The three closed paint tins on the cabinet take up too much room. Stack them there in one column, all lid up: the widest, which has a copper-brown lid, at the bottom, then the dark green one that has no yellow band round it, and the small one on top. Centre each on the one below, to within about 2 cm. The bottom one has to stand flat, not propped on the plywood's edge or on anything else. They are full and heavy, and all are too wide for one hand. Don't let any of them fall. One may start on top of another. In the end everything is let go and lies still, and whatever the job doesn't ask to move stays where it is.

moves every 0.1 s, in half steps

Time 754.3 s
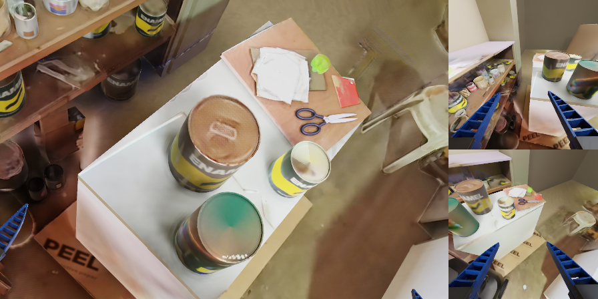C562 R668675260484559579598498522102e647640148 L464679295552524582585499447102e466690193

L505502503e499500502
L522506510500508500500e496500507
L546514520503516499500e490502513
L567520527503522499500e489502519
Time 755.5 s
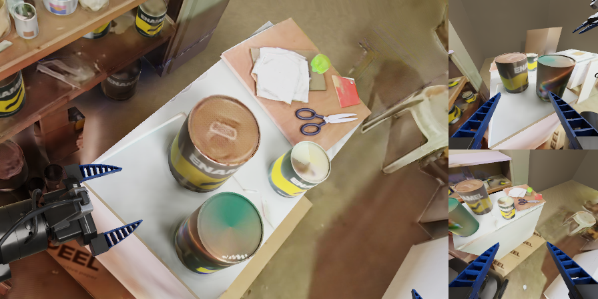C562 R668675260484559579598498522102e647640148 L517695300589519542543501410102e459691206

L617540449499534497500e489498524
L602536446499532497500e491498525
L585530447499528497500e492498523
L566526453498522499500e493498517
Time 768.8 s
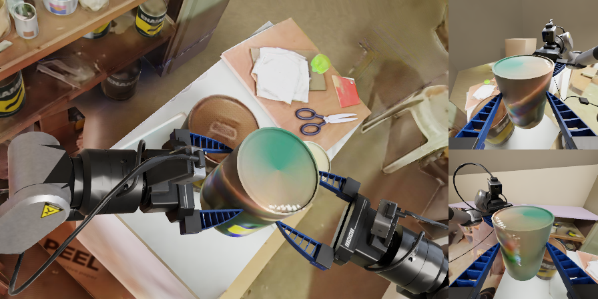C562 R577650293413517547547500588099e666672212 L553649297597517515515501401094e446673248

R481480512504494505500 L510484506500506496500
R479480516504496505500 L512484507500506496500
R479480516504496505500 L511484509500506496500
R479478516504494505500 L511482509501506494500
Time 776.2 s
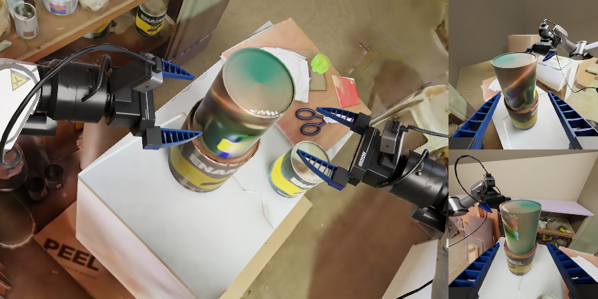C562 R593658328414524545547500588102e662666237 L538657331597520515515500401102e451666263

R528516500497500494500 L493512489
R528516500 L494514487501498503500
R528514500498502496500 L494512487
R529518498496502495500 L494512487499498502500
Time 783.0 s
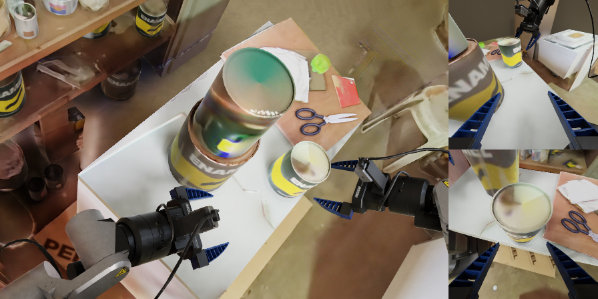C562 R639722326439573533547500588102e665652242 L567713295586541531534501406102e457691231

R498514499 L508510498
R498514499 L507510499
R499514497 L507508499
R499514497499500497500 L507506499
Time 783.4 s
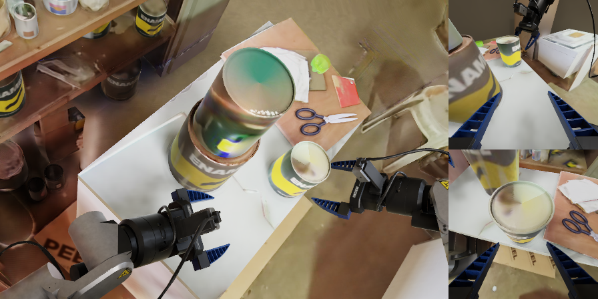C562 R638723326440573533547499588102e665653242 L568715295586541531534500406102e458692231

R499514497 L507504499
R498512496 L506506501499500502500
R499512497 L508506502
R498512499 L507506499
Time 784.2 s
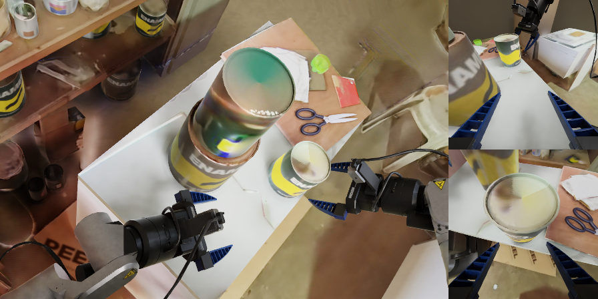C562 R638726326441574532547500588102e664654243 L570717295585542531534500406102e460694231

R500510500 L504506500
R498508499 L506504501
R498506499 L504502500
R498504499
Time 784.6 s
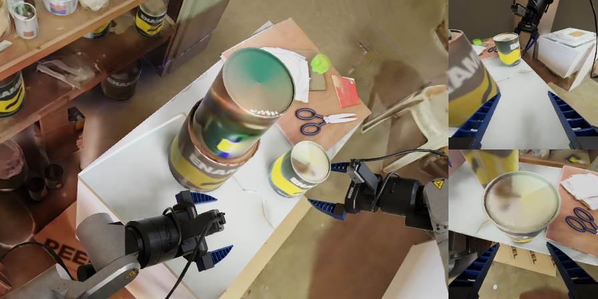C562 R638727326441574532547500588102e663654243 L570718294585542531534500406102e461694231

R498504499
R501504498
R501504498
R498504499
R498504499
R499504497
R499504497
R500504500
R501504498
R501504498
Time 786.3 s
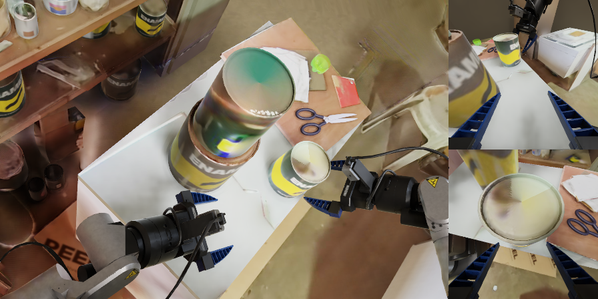C562 R635727328441574532548500588102e663655244 L570718294585542531534500406102e461694231

R471500514
R479500509
R482502508
R481502510
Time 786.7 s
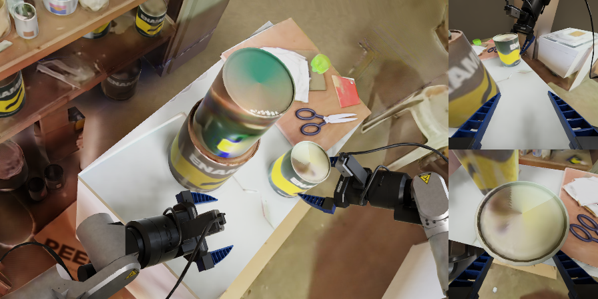C562 R631727330441574532548500588102e661655245 L570718294585542531534500406102e461694231

R478500506
R480500502500496500500
R480502495500494500500
R474502492502494501500
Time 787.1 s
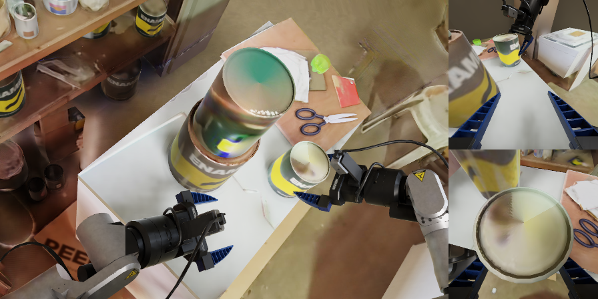C562 R627727331441574531546500589102e661655246 L570718294585542531534500406102e461694231

R468502487501492503500
R470502483500492504500
R470502480500490504500
R468504479500490504500
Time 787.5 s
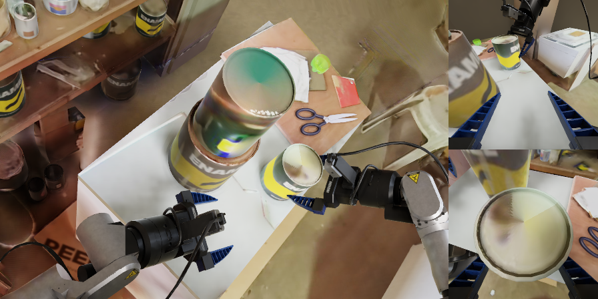C562 R622727328437573528541500591103e661656245 L570718294585542531534500406102e461694231

R478504485501494503500
R478504485501492503500
R476504482501490505500
R474504481499490506500
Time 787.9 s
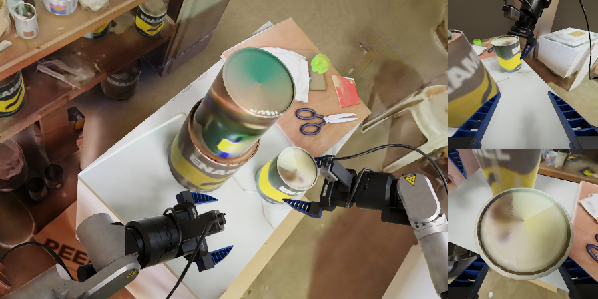C562 R619727326435571526536499593103e661657244 L570718294585542531534500406102e461694231

R473504478499490506500
R471504479501490505500
R472506477501490505500
R472504477499488506500
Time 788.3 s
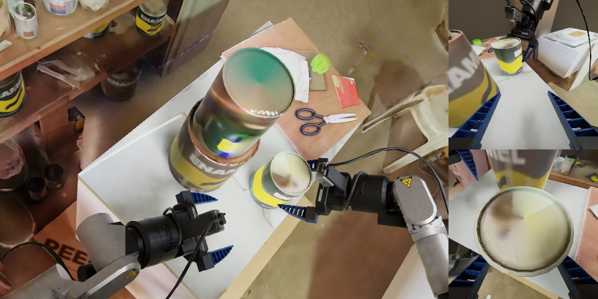C562 R615728323431569523531499595103e661658244 L570718294585542531534500406102e461694231

R473504475499490506500
R470504476501490505500
R480504482500494504500
R483504481500494504500
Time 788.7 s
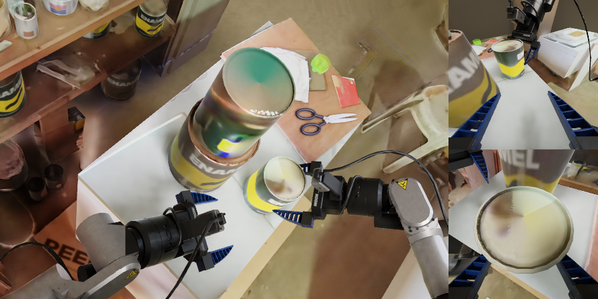C562 R610728319428566519525499597103e661660243 L570718294585542531534500406102e461694231

R478504478500492504500
R472504472499492506500
R480504479500494504500
R481504480500494504500
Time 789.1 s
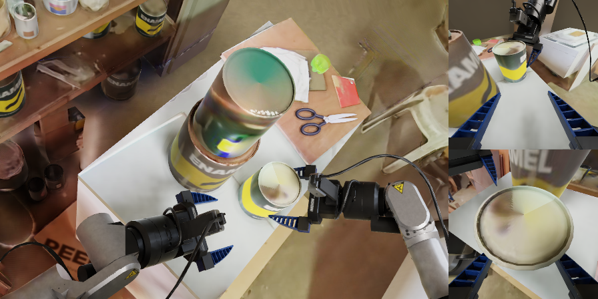C562 R607728316425564517521499598103e662661242 L570718294585542531534500406102e461694231

R479504476500494504500
R475504472500492504500
R481504477498494503500
R481502480498496503500
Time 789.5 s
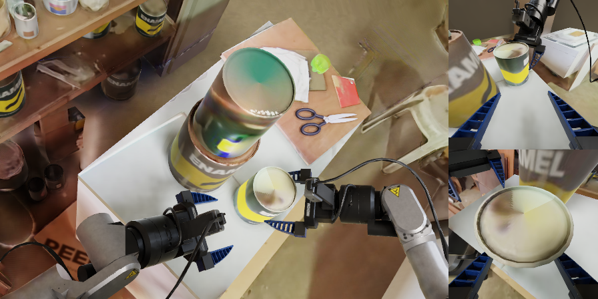C562 R603728313423562514518499598103e662662240 L570718294585542531534500406102e461694231

R477502475500494504500
R475504472499494506500
R476504473499496506500
R476504473500496504500
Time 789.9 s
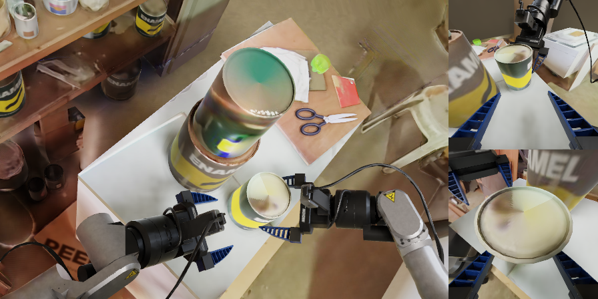C562 R599729309421560513515500599103e663663238 L570718294585542531534500406102e461694231

R478504474500496504500
R479502472500498504500e503516479
R479502472499498506500
R480502475499498506500
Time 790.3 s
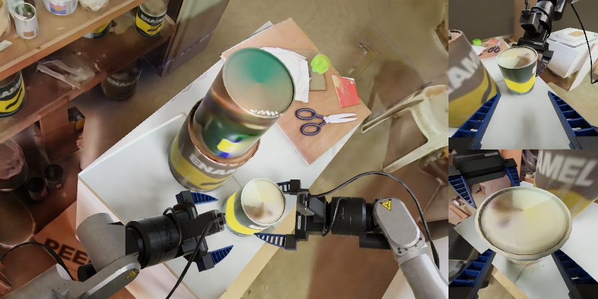C562 R596729305419557512515500599103e664665235 L570718294585542531534500406102e461694231

R479502476500498504500
R478502474500500504500
R483502477
R488502481500498504500
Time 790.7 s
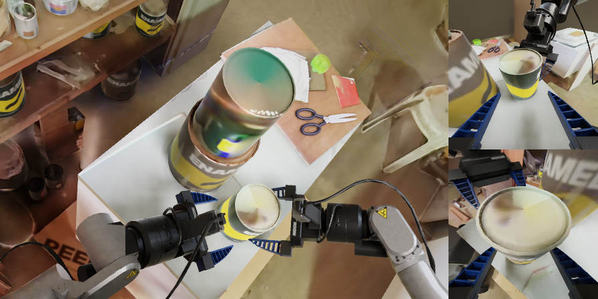C562 R593729301418555513515499599103e665666232 L570718294585542531534500406102e461694231

R497500489
R502500492
R512496491498502503500
R519492490500504504500
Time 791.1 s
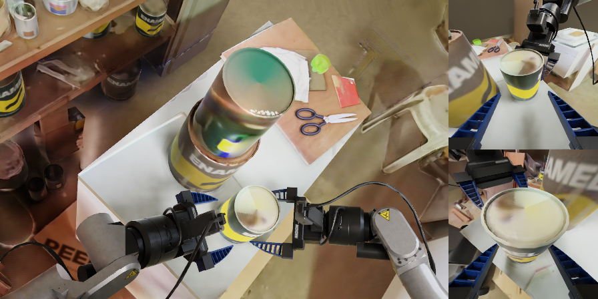C562 R594728300416553513515500599103e665666230 L570718294585542531534500406102e461694231

R517494494
R514488496500502504500
R514480496501504507500
R518480497501506507500
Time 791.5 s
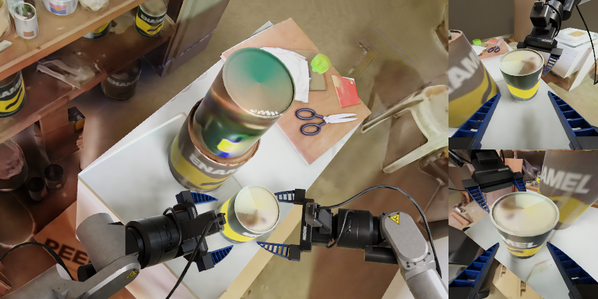C562 R597725299415550515517500598103e667665227 L570718294585542531534500406102e461694231

R516478493502504508500
R514476492502504508500
R516476493502504508500
R510486494501502505500
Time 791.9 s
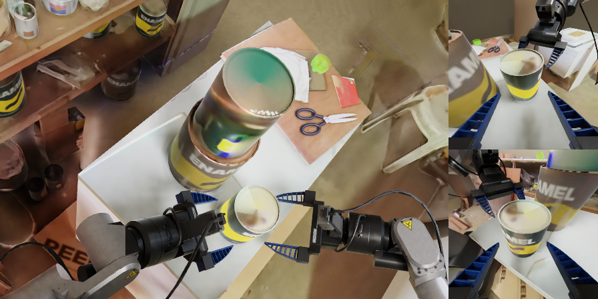C562 R600720298412545518520499598103e669664224 L570718294585542531534500406102e461694231

R508490498500502504500
R508488498500502504500
R508494498
R504500498
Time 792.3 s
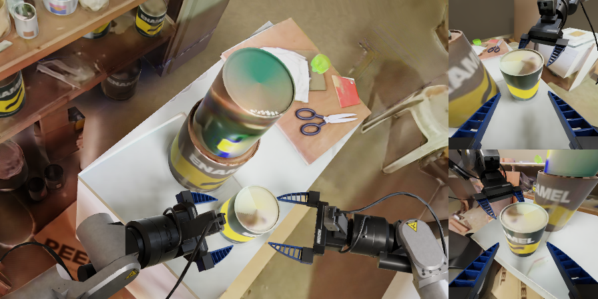C562 R601718298412543519521500598103e669664223 L570718294585542531534500406102e461694231

hold
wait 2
R497500501 L505500503
R496500502 L512500507
R494500503500500500495 L515500506
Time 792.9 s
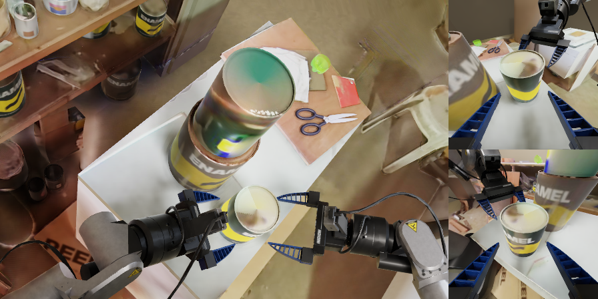C562 R601718298412543519521500598102e669664223 L572717296585542531534500406102e462695232

R493500505500500500495 L513500505
R491498504 L513502505
R493500505 L511502504
R494500503 L510500503
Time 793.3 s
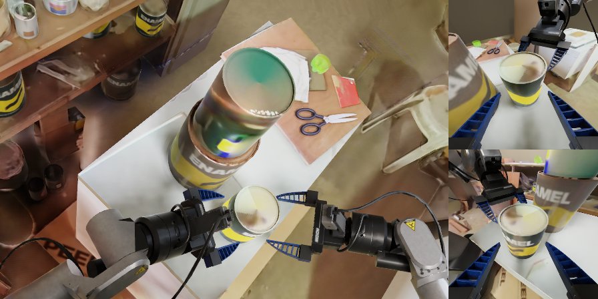C562 R600718299412543519521500598098e669664223 L575717297585542531534500406102e465697233

R494500503 L507500504
R495500501 L507502504500500500495
R495500501 L508502502500500500495
R495500501 L508500502
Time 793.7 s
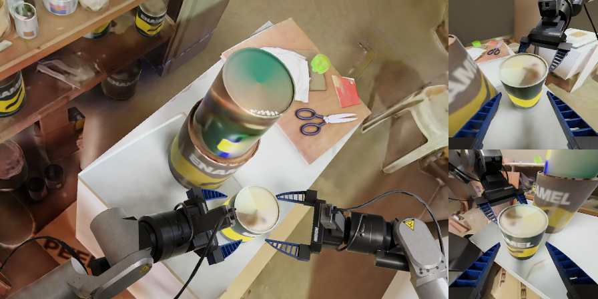C562 R599717299412543519521500598098e669664224 L576717298585542531534501406098e466697234

R494500503 L506500501
R494500503 L506502501
R492500502 L506502501
R492502502 L507502504
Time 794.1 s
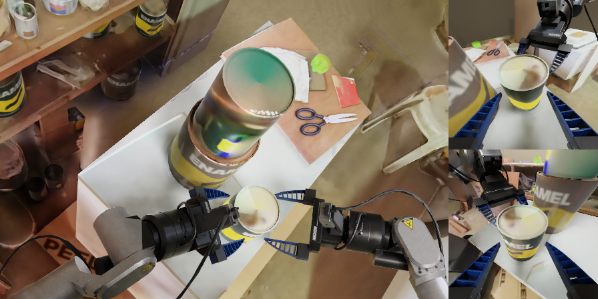C562 R598717300412543519521500598098e668665224 L577717298586542531534501406097e468698235

R495502501 L503502502
R495500501 L504502500
R493500501 L504502500
R492500502 L506502501
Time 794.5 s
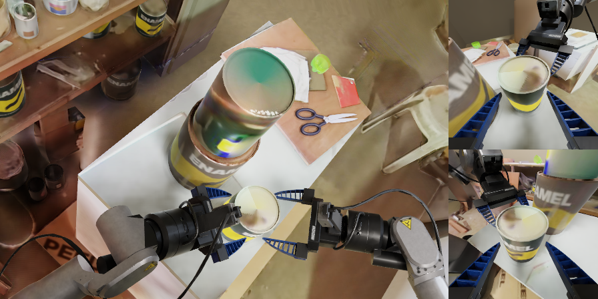C562 R597717300412543519521500598098e668665224 L578717299586542531534501406097e469698235

R493500501 L504502500
R493500501 L504500500
R493500501 L504502500
R495502501500500500495 L503502499497500501495
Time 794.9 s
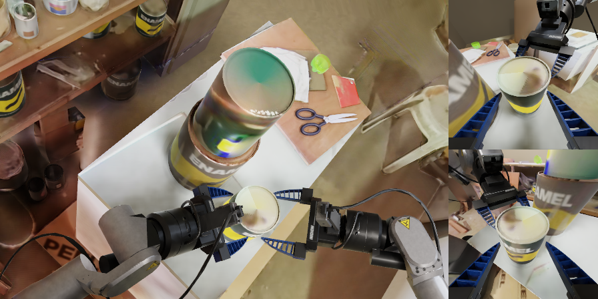C562 R596717300412543519521500598097e668665224 L579717299585542531534500406096e470699236

R497500501500500500495 L500502500497500501495
R497500501500500500494 L500500500500500500494
R497500501500500500494 L500500500500498500494
R500502500500500500494 L500500500500498500494
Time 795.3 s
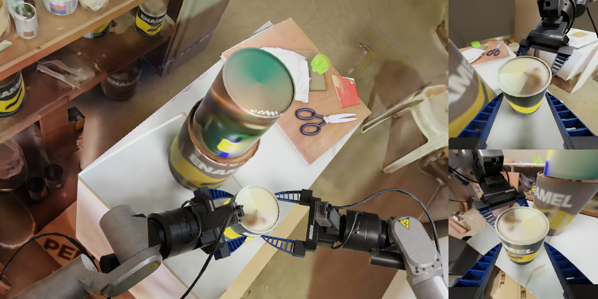C562 R596717300412543519521500598089e668665224 L579718299585542531534500406088e470699236

R500502500500498500494 L499500497500500500494
R498500499500498500494 L498500499500500500494
R499500502500500500494 L499500497498500499494
R499500502500500500494 L499500497498500499495
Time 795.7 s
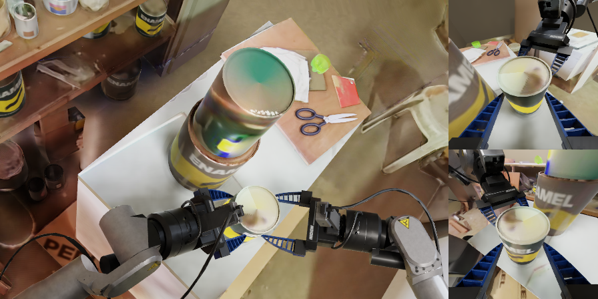C562 R596717300411543519521500598085e668665225 L579717299585542531535500406085e470699236

R499500502500500500495 L499500497500500500495
R499500502500500500495 L501500498500500500507
R499500502500500500507
hold
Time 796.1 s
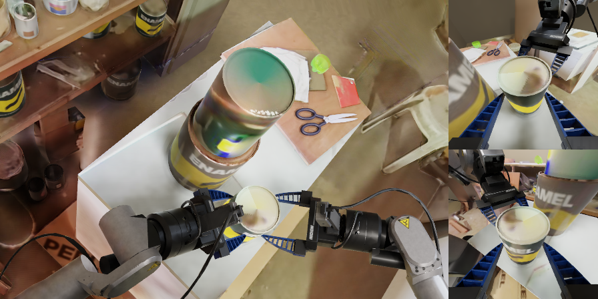C562 R596717300411543519521500598085e668665225 L579718299585542532535500406084e470699235

hold
hold
R491496500501500503505 L505496496498502499505
R484494496500498504500 L507490495499502497500
R480490495 L512484495500502496500
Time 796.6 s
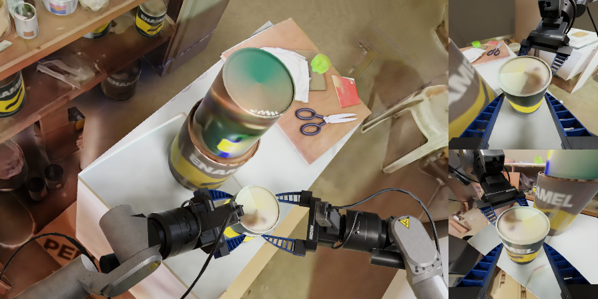C562 R596717300412543519521500598085e668665225 L579717299585542531535500406084e470699236

R476486493501496505500 L515480495501502494500
R476482493501496507500 L516476493501502494500
R476478493501496507500 L517472494502502492500
R476470493501496507500 L516462493502504492500
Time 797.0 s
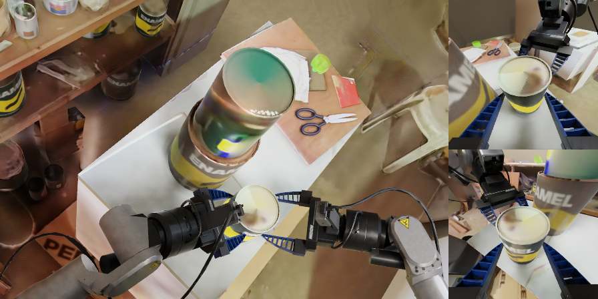C562 R596717300412543519521500598085e668665225 L579717299585542532535501406084e470699236

R476460493501496507500 L516452493502504492500
R478454494502494508500 L516446493502504492500
R479452493502494508500 L517446491502504492500
R479450493501496505500 L515446490502504492500
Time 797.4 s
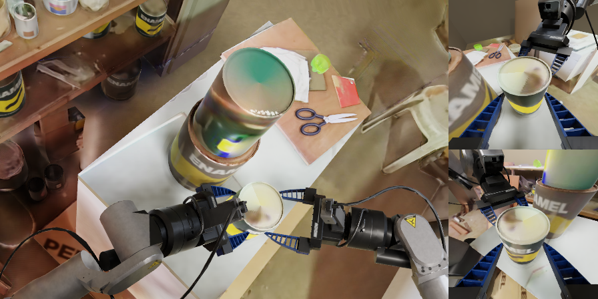C562 R596712300411542519521500598085e669663224 L579712300585542531534500406084e470699238

R477458492501496505500 L515452490502504492500
R479458493502496508500 L515452490502504492500
R479454493502496508500 L515450490500504491500
R480452491501496507500 L515448490502504492500
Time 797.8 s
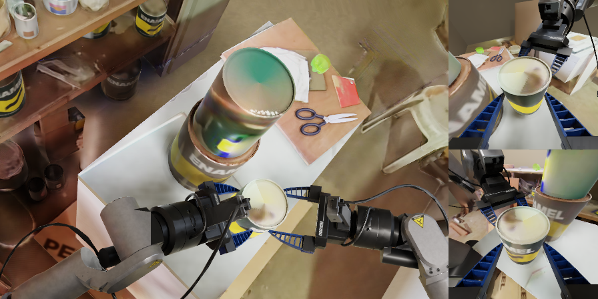C562 R596707300411541520522500598085e671660223 L579706300586541531534500406084e470698239

R480452491501496507500 L513448489502504492500
R479454493503496506500 L513450489502504492500
R479454493503496506500 L515450490502504492500
R480454491501496507500 L513450489502504492500
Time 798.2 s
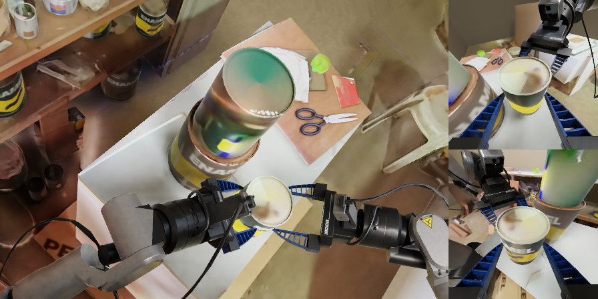C562 R596701300411540520522500597085e672657223 L579700300586540531534501406084e471698242

R480452491501496507500 L513448489502504492500
R482450492502496508500 L513448489502504492500
R482450492503496506500 L513450489502504492500
R480462491501494505500 L513460489502504492500
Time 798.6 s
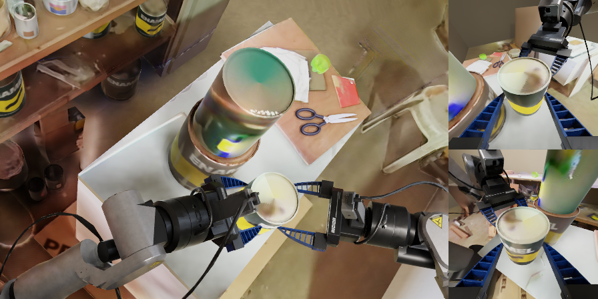C562 R596695300410539521523500597085e673655222 L579695300587539532534501406084e471697244

R480464491501494505500 L513462489502504492500
R480458491501496507500 L511456488500506491500
R480452491501496507500 L511450488502506492500
R482452492503496506500 L511450488501504494500
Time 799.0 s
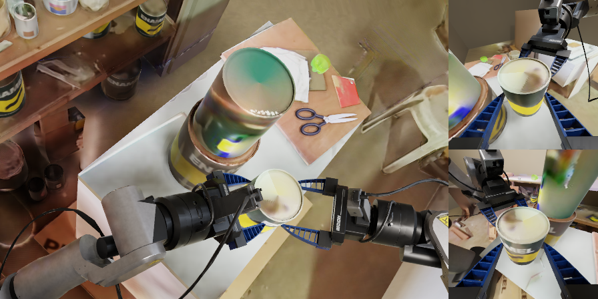C562 R596690300410538521523500597085e674652222 L579689300587538531533500406084e471696247

R483452490503496506500 L512452486501504494500
R483462490501496505500 L511462488502504492500
R483464490501496505500 L511462488501506494500
R482456492501496507500e499500502 L511458488501506494500
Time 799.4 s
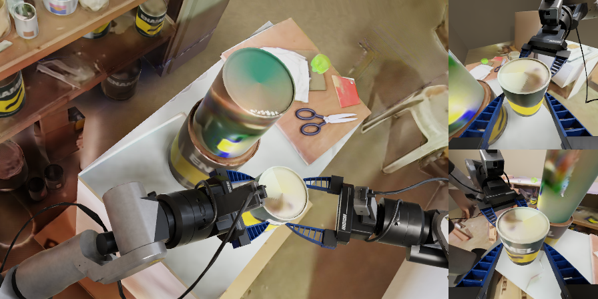C562 R596685300410538521523500597085e674650221 L579684300588537531533500406084e472695250

R482452492501494505500e499498502 L511452488504504493500e513498517
R483454490503496506500 L510456487503504495500e513498517
R483454490503496506500 L510456487501506494500
R483464490501496505500 L511464488501506494500
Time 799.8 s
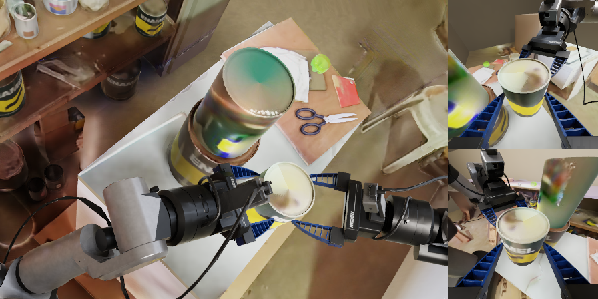C562 R596679300410537522524500597085e675649221 L579679300588536531533501406084e474694254

R483464490501496505500 L511466488501504494500
R483458490501496505500 L511460485501504494500
R483452490501496505500 L510454487501504494500
R484452491501496505500 L510454487501506494500
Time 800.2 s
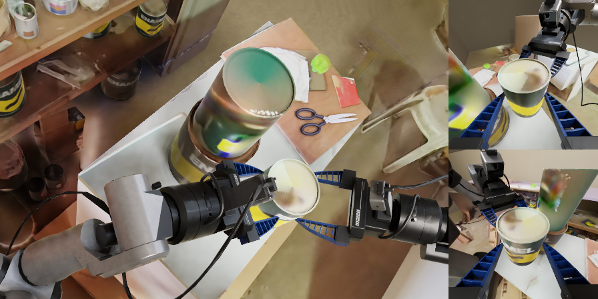C562 R596674300409536522524501597085e675647220 L579674300588535531533500406084e475693257

R484452491503496506500 L510454487504506493500
R484462491503494506500 L510466487503504495500
R483464490501496505500 L510468487500504496500e490480522
R484458491501496505500 L510462487501506494500e487474527
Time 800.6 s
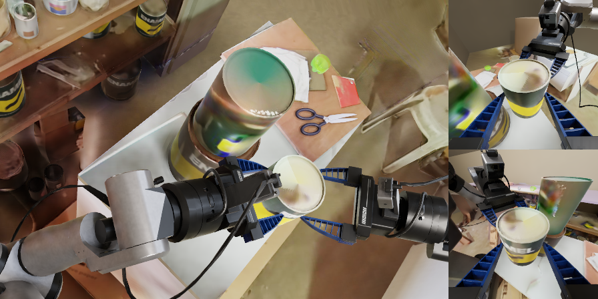C562 R596670300409535522524501597085e676645220 L579669300589534531533500405084e474690261

R484452491502496504500 L510458487503506495500
R485452489501496505500 L510458487503506495500
R485452489503496506500 L510458487503506495500
R484464491501496505500 L508470486500504496500
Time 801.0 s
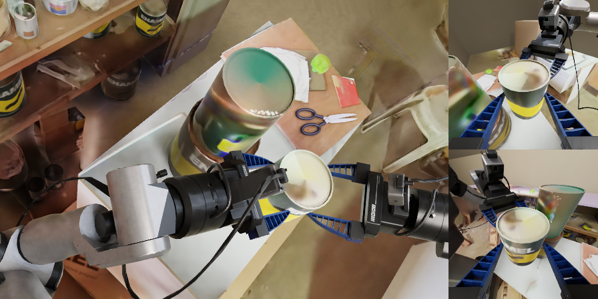C562 R596664300409534523524501597085e676642220 L579663300589533530532500405083e474686266

R484464491502496504500 L508470486500504496500e489476519
R484458491502496504500 L510464487501506494500e486470524
R486452492504496505500 L510460487503506495500
R485452489503496506500 L508460486502506497500
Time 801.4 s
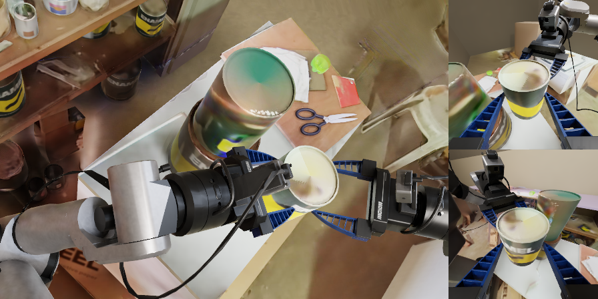C562 R596659300409533523525500597085e676640220 L579658300590532530532500405083e472682270

R485452489501496505500 L508458486502506497500
R485464489502496504500 L508470486500504496500
R485464489502496504500 L510470487501504494500e489476515
R485458489501496505500 L508466486501506494500e487468518
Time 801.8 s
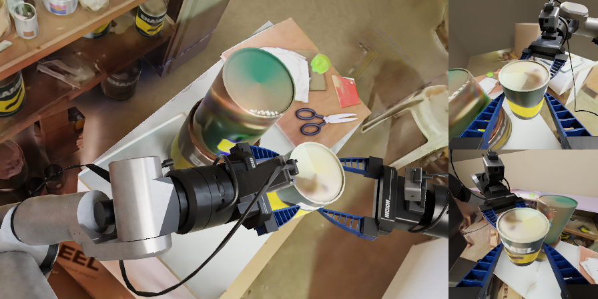C562 R596654300408533523525501597085e676638220 L579653300590531530532500405083e472677273

R486452492503496506500 L509460489503506495500
R487452490503496506500 L510460487502504497500
R487452490501496505500 L508460486500504496500
R485462489502496504500 L507470488500506496500
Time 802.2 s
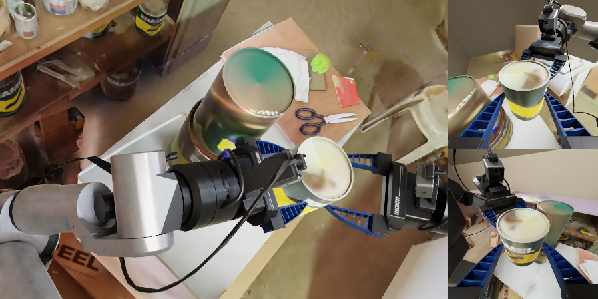C562 R596648300408532524525501597085e676636221 L579647300590531530531500405083e472672276

R486462492504496505500 L507470488502506497500e491474511
R487458490504496505500 L508466486502504497500e490468513
R487452490501496505500 L510462487501504494500
R487452490501498505500 L509462489501506494500
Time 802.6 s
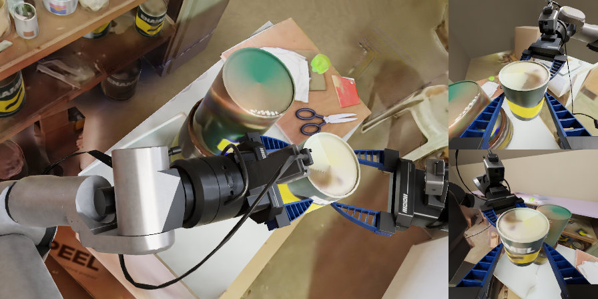C562 R596644300408531524525501597085e676635221 L579642300591530530531500405083e471668279

R487450490503498506500 L507460488501506494500
R487460490504496505500e499502506 L507470488502504497500
R486462492502496504500e498502508 L507472488e494472510
R486458492503496506500 L507468488500504496500e492468509
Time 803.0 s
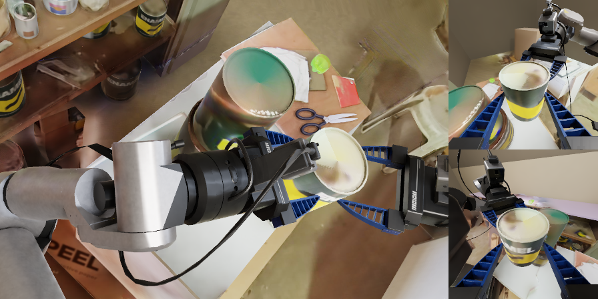C562 R596638300408530524526501597085e676634222 L579637300591529530531500405083e471663281

R488452493504496505500 L509462489501506494500
R489452491501498505500 L509462489500506496500
R487452490504498505500 L508462486502506497500
R487462490504496505500 L506472485502504497500
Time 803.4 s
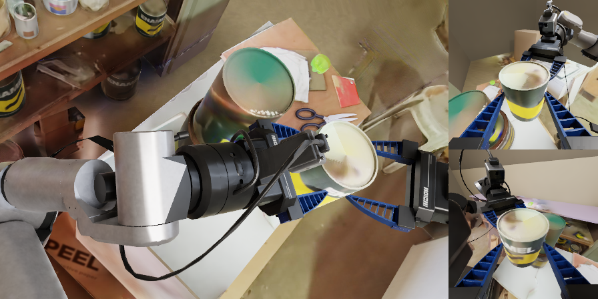C562 R596633300408529525526500596085e676632222 L579631300592528529530500405083e471659283

R487462490501496505500 L508470486500504496500
R487458490501496505500 L507466488500506496500
R487454490503496506500 L507462488502506497500e494468506
R487454490504496505500 L506464485502504497500e494466506
